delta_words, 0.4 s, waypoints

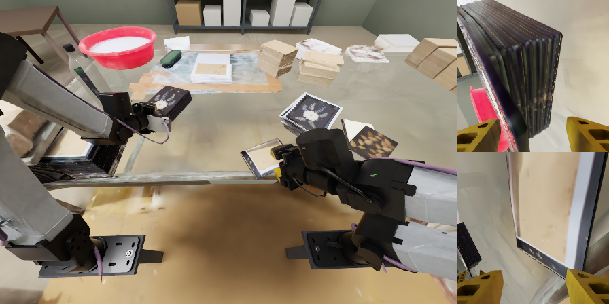R 149 390 244, -32 69 65, 28 72 -63, 48. L -295 417 478, 9 49 87, -17 87 -47, 50. Camera 461, 1 81 58, 100 -1 0

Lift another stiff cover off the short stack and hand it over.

R right 5 away 1 tipnear 1 cw 2 tipright 1 open 1 L left 2 up 24 away 12 tipaway 7 ccw 2 tipright 1 close 1
